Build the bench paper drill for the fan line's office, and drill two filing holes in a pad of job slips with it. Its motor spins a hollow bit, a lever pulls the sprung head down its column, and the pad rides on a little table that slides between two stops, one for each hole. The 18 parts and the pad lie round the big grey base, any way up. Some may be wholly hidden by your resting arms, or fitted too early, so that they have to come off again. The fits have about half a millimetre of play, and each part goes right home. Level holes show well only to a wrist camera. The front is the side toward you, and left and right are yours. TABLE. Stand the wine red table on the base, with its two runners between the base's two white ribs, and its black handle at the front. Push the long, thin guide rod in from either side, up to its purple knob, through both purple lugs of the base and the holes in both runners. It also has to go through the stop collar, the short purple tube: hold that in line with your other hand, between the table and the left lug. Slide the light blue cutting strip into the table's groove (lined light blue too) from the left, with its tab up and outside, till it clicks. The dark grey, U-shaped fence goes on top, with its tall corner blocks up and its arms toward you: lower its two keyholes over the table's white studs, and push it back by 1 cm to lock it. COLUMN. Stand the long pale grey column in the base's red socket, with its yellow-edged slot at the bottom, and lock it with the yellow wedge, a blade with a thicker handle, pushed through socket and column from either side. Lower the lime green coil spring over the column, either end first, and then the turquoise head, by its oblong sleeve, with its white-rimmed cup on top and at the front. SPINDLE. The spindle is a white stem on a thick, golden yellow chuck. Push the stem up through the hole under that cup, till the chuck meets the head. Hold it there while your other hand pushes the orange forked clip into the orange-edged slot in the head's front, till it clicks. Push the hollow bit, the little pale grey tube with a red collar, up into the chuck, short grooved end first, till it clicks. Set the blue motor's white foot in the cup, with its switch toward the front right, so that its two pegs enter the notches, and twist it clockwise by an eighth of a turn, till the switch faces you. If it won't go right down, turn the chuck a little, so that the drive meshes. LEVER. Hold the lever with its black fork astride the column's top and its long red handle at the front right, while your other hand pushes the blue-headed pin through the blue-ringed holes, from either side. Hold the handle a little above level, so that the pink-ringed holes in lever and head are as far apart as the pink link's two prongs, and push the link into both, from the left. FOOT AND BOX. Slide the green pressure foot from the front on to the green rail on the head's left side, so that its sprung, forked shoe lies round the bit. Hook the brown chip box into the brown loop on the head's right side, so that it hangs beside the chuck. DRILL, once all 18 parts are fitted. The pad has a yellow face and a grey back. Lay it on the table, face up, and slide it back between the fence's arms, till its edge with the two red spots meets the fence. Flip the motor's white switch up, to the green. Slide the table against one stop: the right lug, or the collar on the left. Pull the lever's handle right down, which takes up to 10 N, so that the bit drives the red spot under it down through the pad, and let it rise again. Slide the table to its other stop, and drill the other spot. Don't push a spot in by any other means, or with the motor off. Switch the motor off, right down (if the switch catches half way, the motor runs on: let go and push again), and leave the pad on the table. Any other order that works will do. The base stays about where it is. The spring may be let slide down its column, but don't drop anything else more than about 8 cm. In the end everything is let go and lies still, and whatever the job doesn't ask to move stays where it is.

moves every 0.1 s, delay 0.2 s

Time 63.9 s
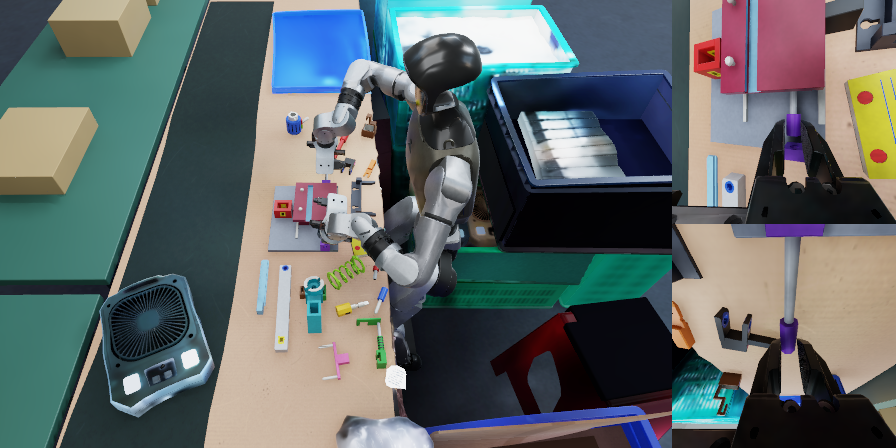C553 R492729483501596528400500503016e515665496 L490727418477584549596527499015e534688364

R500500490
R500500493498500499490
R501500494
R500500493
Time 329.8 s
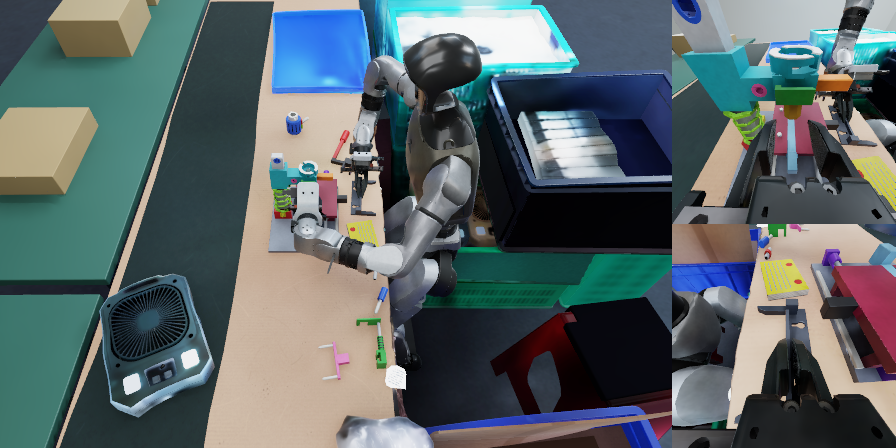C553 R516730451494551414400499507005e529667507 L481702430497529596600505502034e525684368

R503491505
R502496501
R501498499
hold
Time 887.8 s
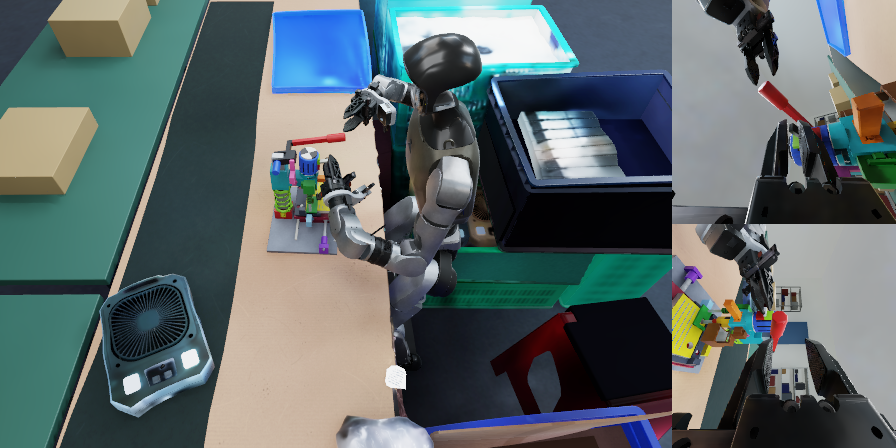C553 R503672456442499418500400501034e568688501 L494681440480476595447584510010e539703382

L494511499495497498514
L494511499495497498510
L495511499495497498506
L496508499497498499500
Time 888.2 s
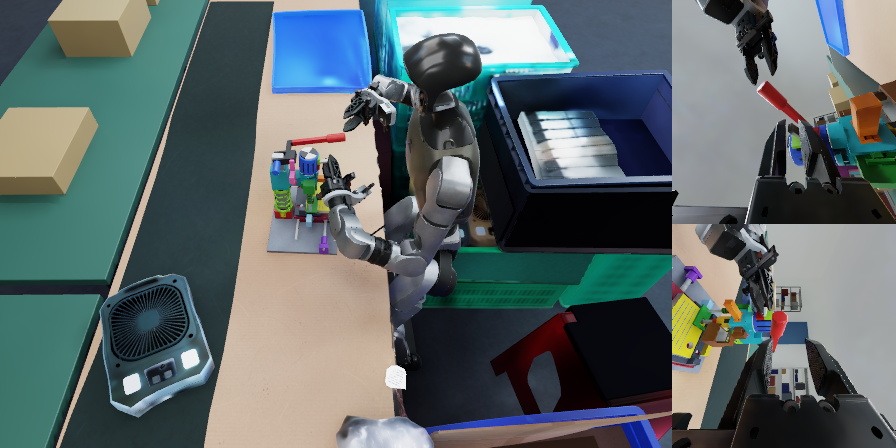C553 R503672456442499418500400501034e568688501 L494682440479478595448585509020e539703382

L496507499497498499500
L497507499497498499500
L498507495497498499500
L499508491497498499500
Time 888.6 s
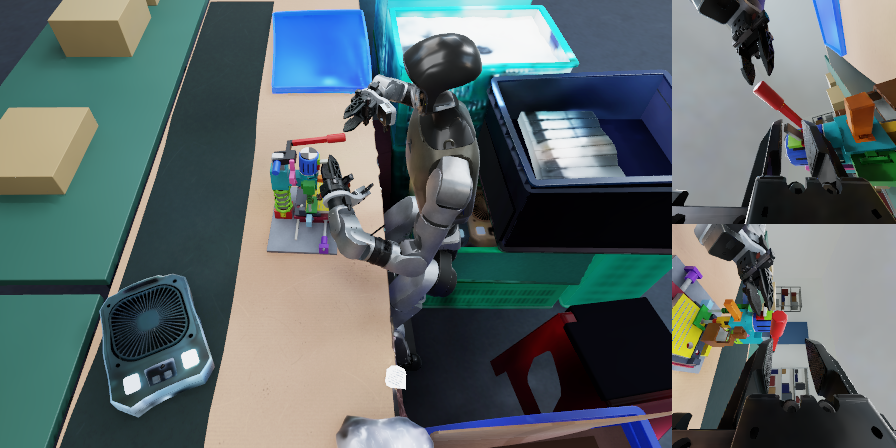C553 R503672456442499418500400501034e568688501 L494682440479477595448585508020e539703381

L499509488497498499500
L500509488497498498500
L500509489497498498500
L500509490497498498500
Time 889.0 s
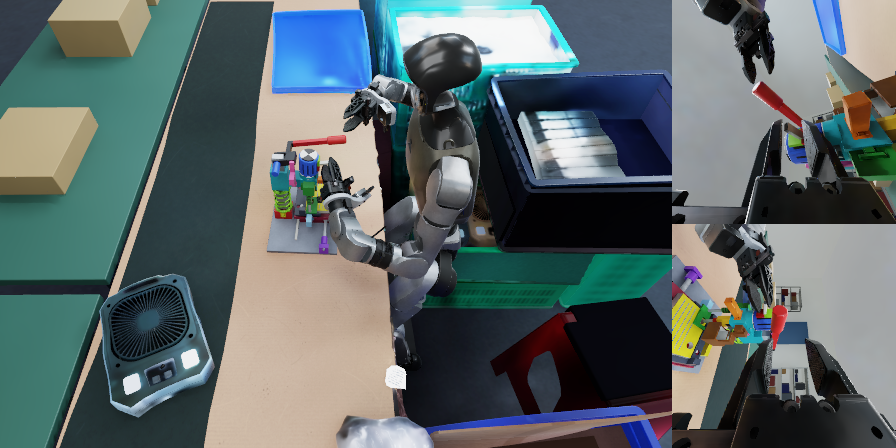C553 R503672456442499418500400501034e568688501 L494682437479477595447585508020e540703380

L499508491497498498525
L502498492502501501525
L505492494504502502514
L505493494503502502500
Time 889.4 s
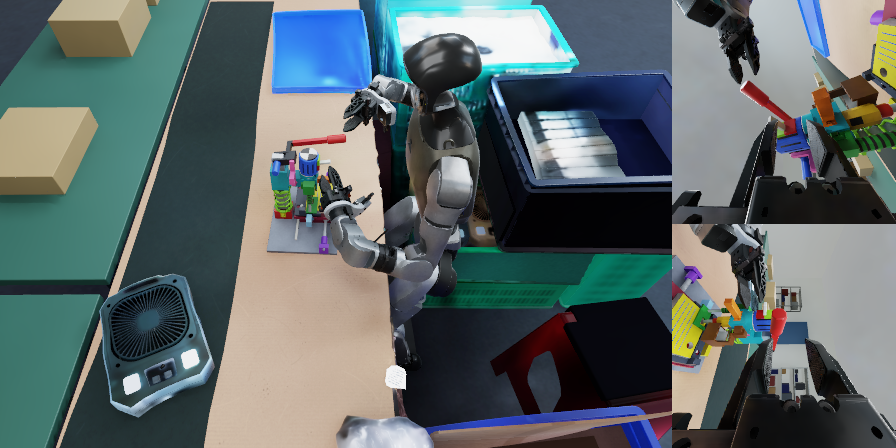C553 R503672456442499418500400501034e568688501 L493687434475485596450587501043e542702378

L505493494503502502500
L505492494504502502500
L505493494504502502500
L504493494504501502500
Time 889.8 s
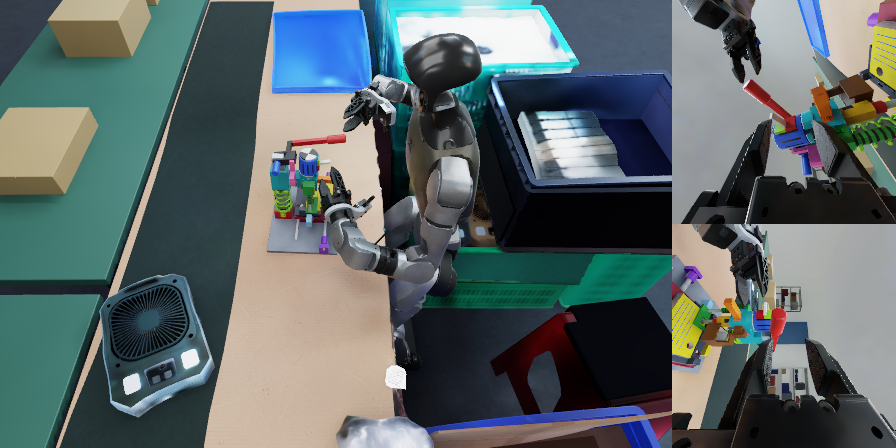C553 R503672456442499418500400501034e568688501 L494688432475485596450587501044e542702376

L504493494503501502500
L504493494503501502500
L504493494503502502500
L505493494503502502500
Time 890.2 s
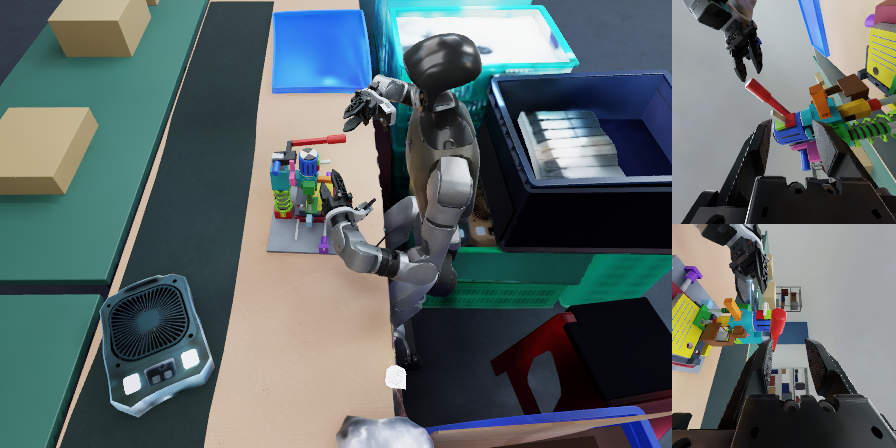C553 R503672456442499418500400501034e568688501 L494688430474485595450587500044e543701375

L504493495503502502500
L504493497504501502500
L503492499504501502500
L502492499503501502500
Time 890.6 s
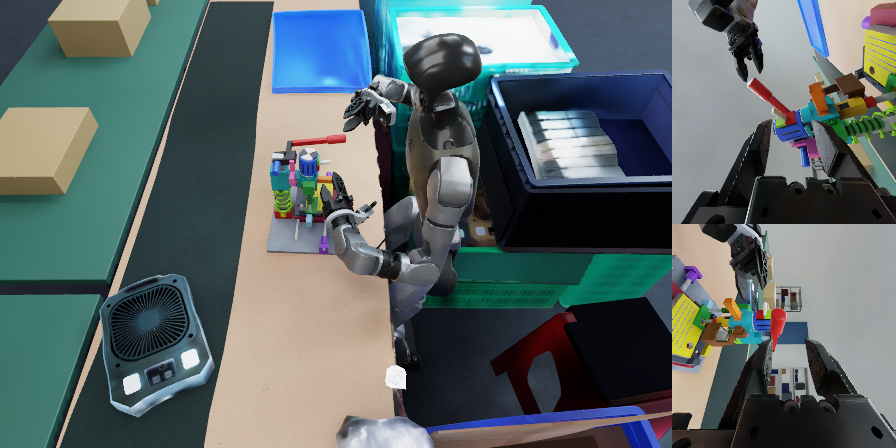C553 R503672456442499418500400501034e568688501 L495688429475485596450587501044e544701374

L502491500503502502500
L502491500504502502500
L503492500503502501500
L502495500
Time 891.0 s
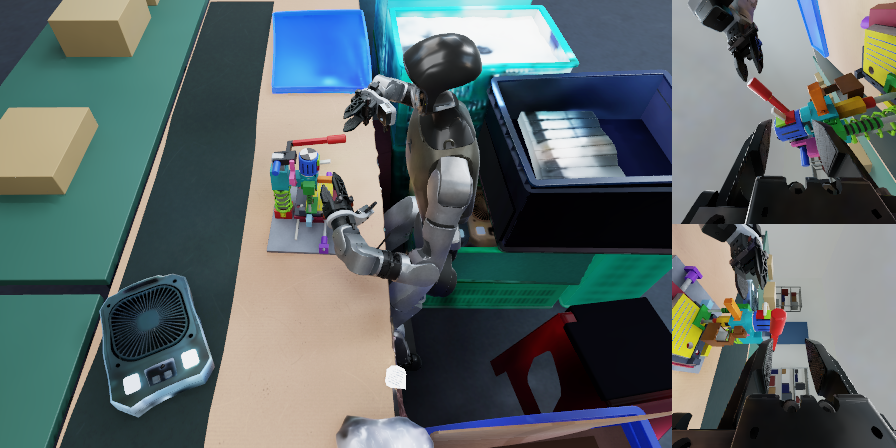C553 R503672456442499418500400501034e568688501 L495688429476484596449586502044e544701374

L501497500
hold
hold
hold
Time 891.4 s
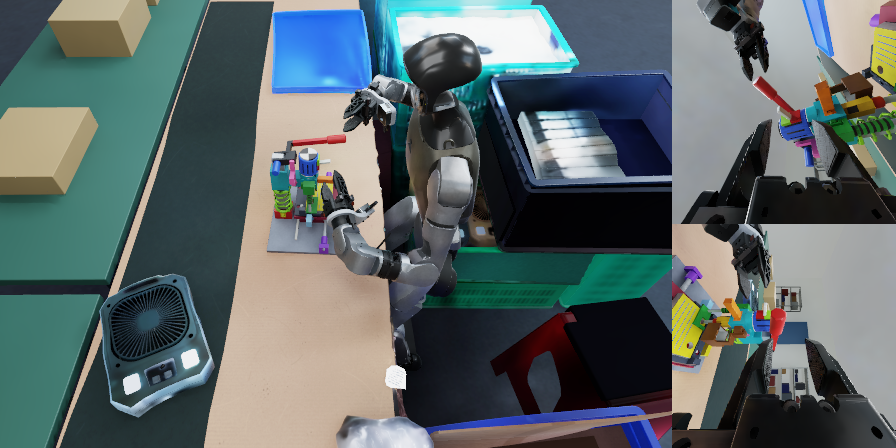C553 R503672456442499418500400501034e568688501 L495686429476482596449586504044e543701374

hold
hold
hold
hold
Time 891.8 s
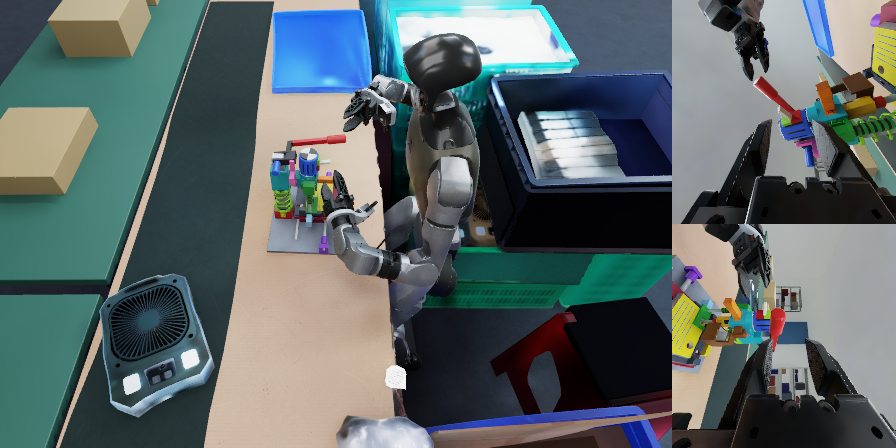C553 R503672456442499418500400501034e568688501 L495686429477482596449586504044e543701374

hold
hold
hold
hold
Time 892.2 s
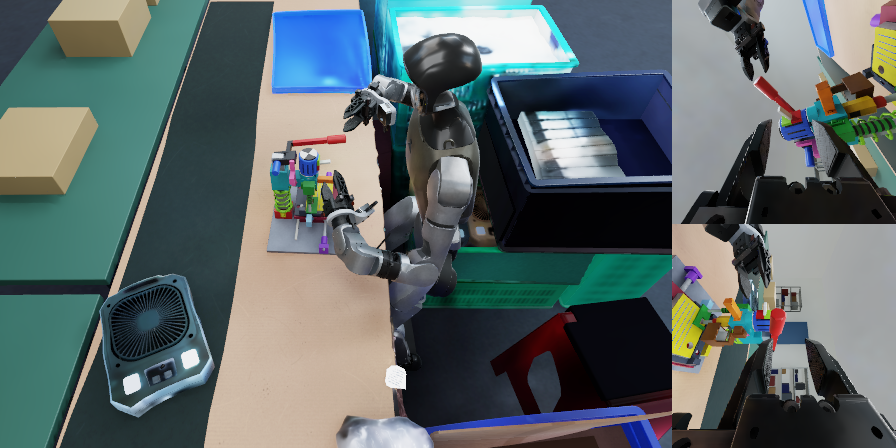C553 R503672456442499418500400501034e568688501 L495686429477482596449586504044e543701374

hold
hold
hold
hold
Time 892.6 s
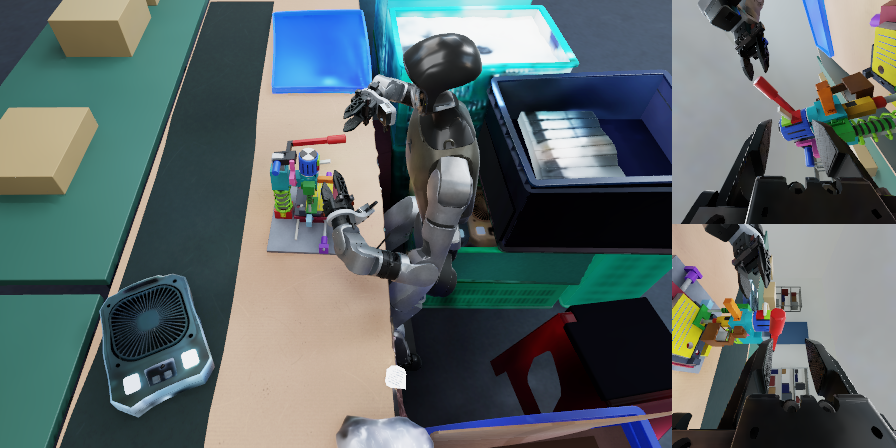C553 R503672456442499418500400501034e568688501 L495686429477482596449586504044e543701374

hold
hold
hold
hold
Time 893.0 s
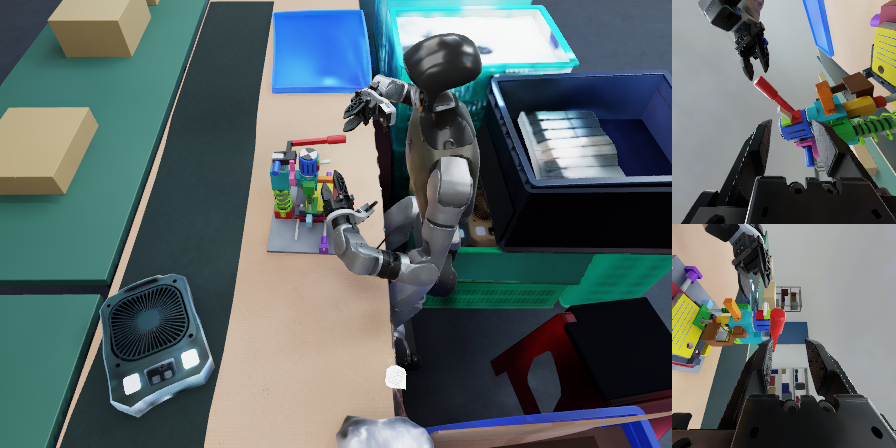C553 R503672456442499418500400501034e568688501 L495686429477482596449586504044e543701374

hold
hold
hold
hold
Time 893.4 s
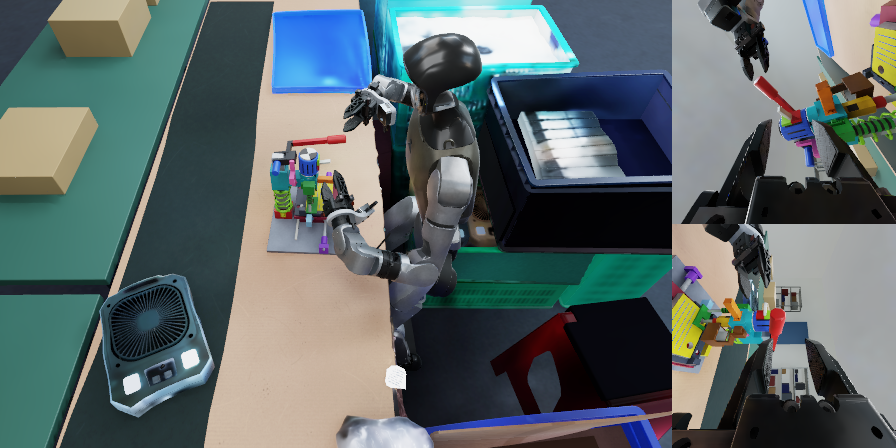C553 R503672456442499418500400501034e568688501 L495686429477482596449586504044e543701374

hold
hold
hold
hold
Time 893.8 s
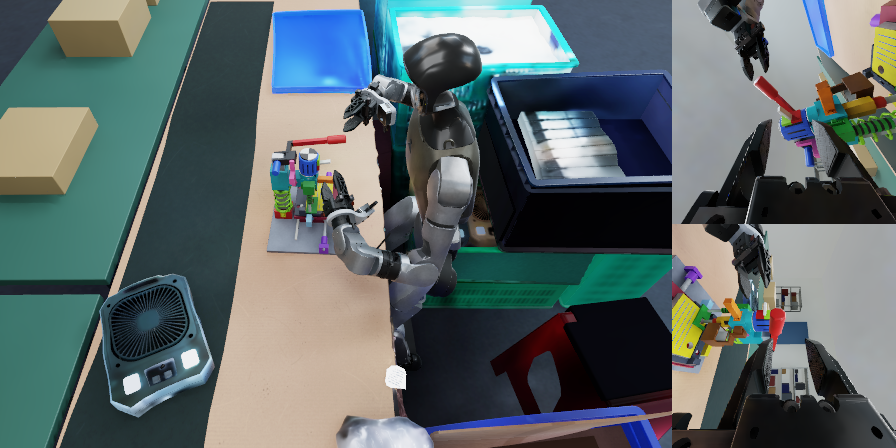C553 R503672456442499418500400501034e568688501 L495686429477482596449586504044e543701374

hold
hold
L501498498500500494500
L502497496500500488500
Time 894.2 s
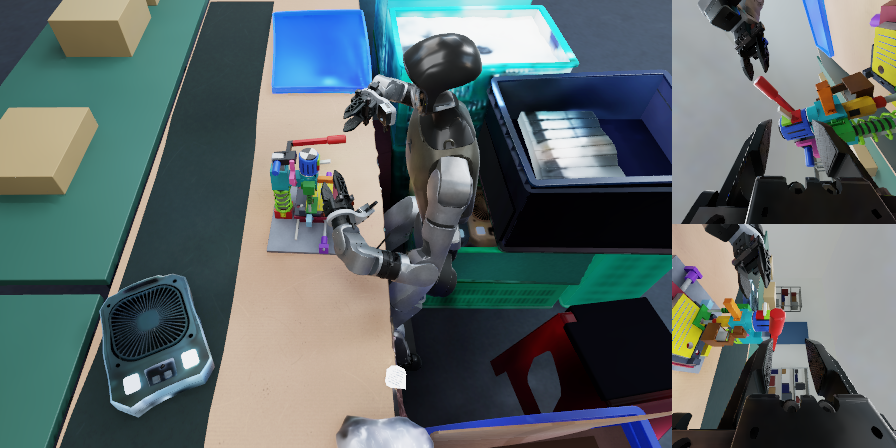C553 R503672456442499418500400501034e568688501 L495686429477482596449586504044e543701374

L503494496500500484496
L503494498500500483500
L504493499500500482491
L503493500501500480493
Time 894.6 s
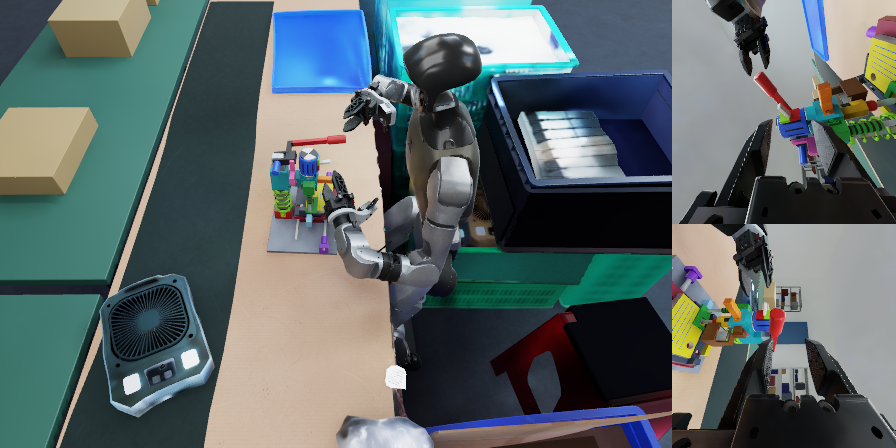C553 R503672456442499418500400501034e568688501 L495686428474487596461592502042e544700372

L503492502501500478489
L503491503501501477492
L503491504501501476488
L503491504501500476492
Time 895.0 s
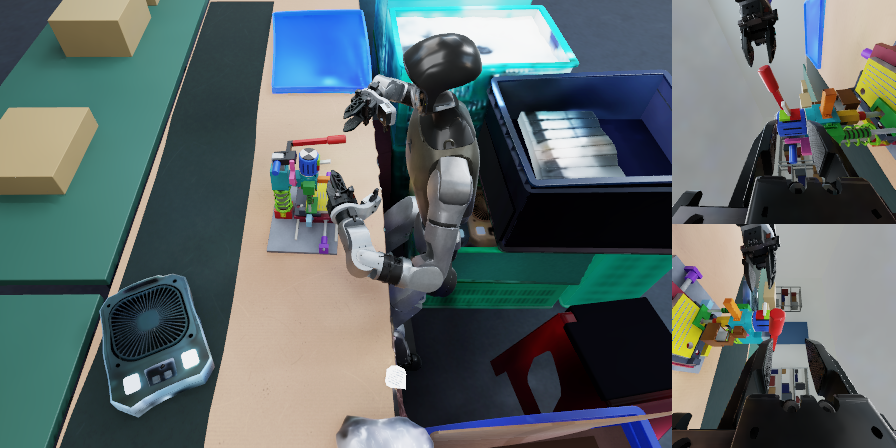C553 R503672456442499418500400501034e568688501 L496683427471497596487599499028e544696367

L502491506501500477495
L501492507500500477500
L501495505500500485500
L501497502501500492500
